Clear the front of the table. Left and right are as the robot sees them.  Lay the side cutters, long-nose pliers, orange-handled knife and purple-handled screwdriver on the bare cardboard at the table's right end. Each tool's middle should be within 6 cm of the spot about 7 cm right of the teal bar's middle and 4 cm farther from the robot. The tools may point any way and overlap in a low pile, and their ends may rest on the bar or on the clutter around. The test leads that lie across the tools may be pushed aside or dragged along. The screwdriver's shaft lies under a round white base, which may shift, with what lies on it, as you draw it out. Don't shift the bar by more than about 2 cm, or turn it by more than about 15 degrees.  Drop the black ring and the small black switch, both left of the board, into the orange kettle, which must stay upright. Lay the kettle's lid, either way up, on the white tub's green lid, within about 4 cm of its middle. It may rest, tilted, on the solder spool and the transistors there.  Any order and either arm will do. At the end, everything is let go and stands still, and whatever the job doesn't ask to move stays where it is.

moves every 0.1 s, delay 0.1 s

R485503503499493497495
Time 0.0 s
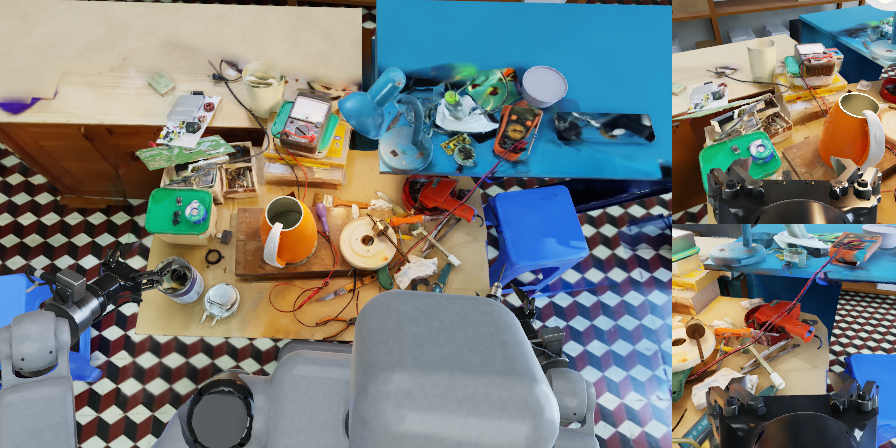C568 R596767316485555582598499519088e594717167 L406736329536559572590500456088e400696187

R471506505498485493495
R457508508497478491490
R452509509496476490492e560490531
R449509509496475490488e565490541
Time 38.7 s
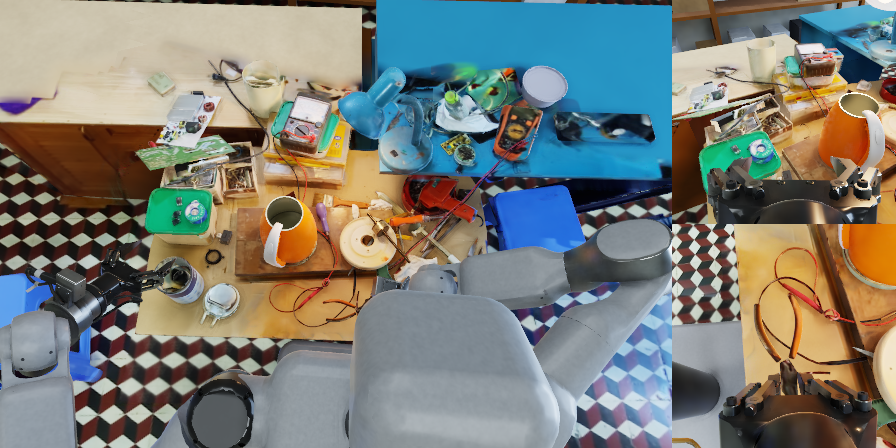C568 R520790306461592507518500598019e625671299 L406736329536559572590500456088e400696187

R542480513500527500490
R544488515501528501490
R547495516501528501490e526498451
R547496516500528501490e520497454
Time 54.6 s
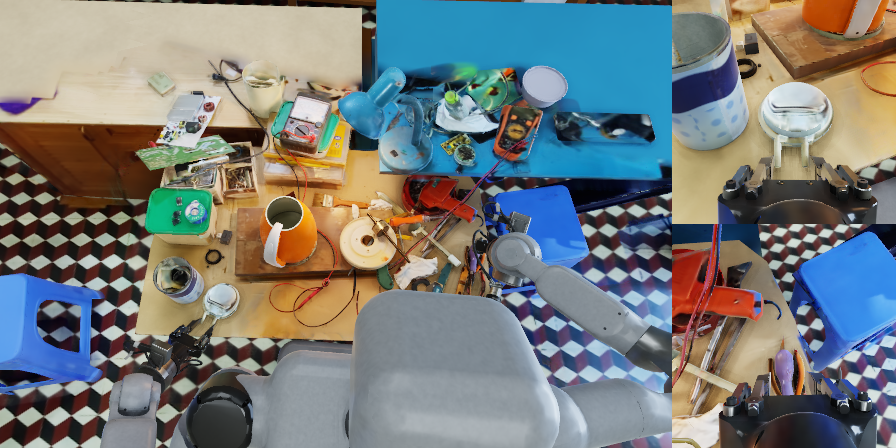C568 R602788347513593535594500466040e648690255 L417814304527571565592500461038e414711180

L501499501501500500481
L500500500500500500481
hold
hold
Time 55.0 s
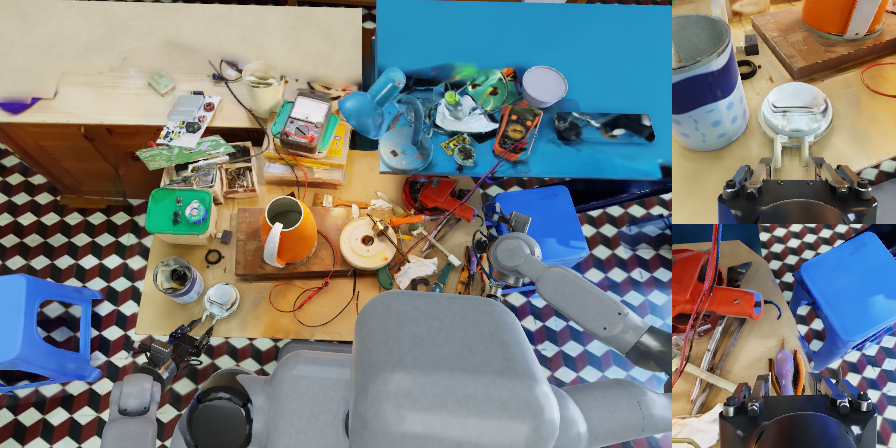C568 R602788347513593535594500466040e648690255 L417814304527571565592500461038e415711180

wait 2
L500487500
L500475500
L501456500
L501445499
L499436503
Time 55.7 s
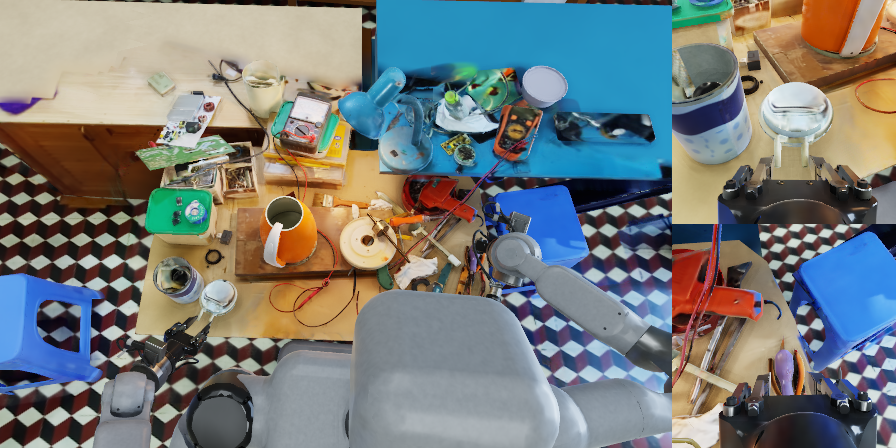C568 R602788347513593535594500466040e648690255 L417799304528571565592500461038e415704177

L498433505
L490438520
L483446533
L474464549
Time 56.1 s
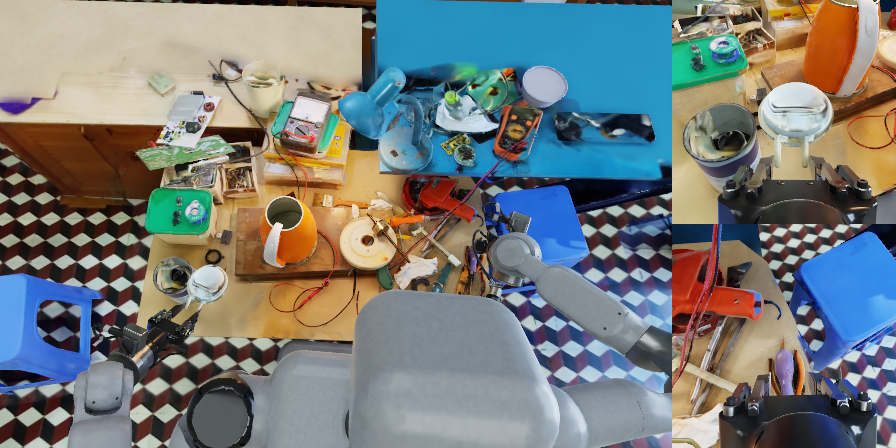C568 R602788347513593535594500466040e648690255 L413775311528571564592499461038e411697179

L470479558
L466491561e448504553
L465495562e451496557
L465499560
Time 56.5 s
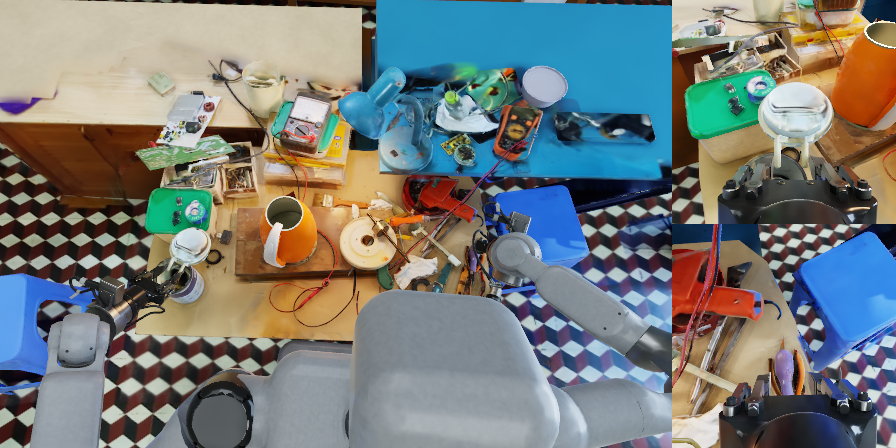C568 R602788347513593535594500466040e648690255 L402769334528571565592500460038e394700197

L464500560
L466501558
L467503556e473481559
L476516538e481480546
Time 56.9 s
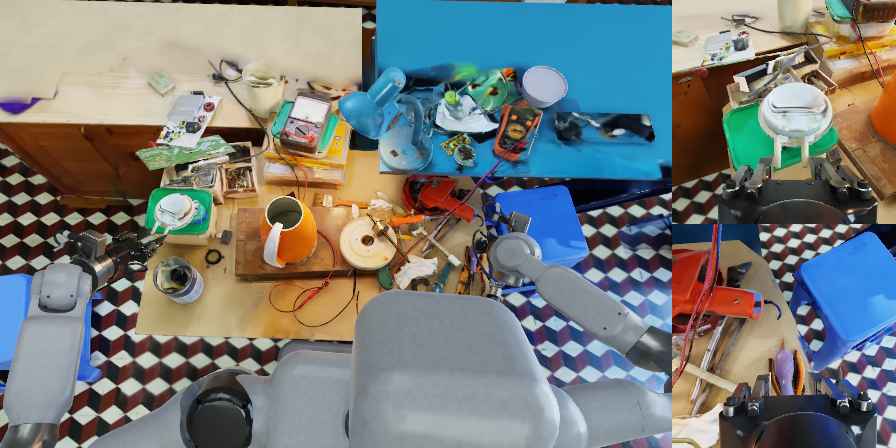C568 R602788347513593535594500466040e648690255 L390769357528570565592500460038e381697218

L482530521
L491534504
L495524501
L498513498499499500515
